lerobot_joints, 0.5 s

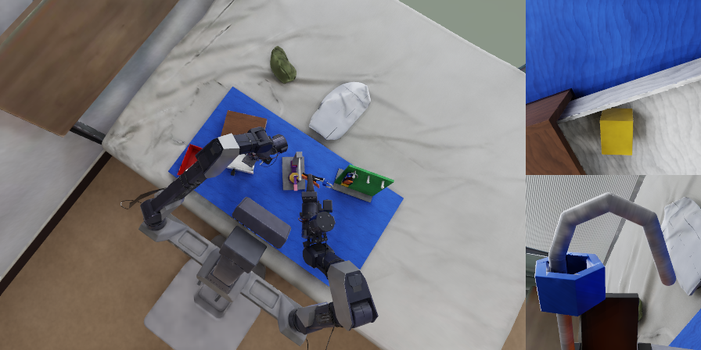R joints 45 93 -39 -60 -18 59, 397 -76 310, 84 47 -28, -11 -35 -93, 37. L joints -30 131 -123 68 32 58, 400 188 112, 4 36 -93, -100 -1 -5, 31. Camera 208 -14 1204, 13 9 -99, 55 -83 -1
{"right_j1.pos": 44.8, "right_j2.pos": 92.9, "right_j3.pos": -39.5, "right_j4.pos": -60.2, "right_j5.pos": -17.5, "right_j6.pos": 59.0, "right_grip.pos": 39, "left_j1.pos": -30.4, "left_j2.pos": 131.3, "left_j3.pos": -122.9, "left_j4.pos": 67.6, "left_j5.pos": 32.0, "left_j6.pos": 57.9, "left_grip.pos": 32}

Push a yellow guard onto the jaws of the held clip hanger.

{"right_j1.pos": 44.6, "right_j2.pos": 92.8, "right_j3.pos": -39.2, "right_j4.pos": -60.2, "right_j5.pos": -17.5, "right_j6.pos": 59.0, "right_grip.pos": 0, "left_j1.pos": -29.9, "left_j2.pos": 132.8, "left_j3.pos": -123.5, "left_j4.pos": 67.1, "left_j5.pos": 31.9, "left_j6.pos": 58.3, "left_grip.pos": 32}
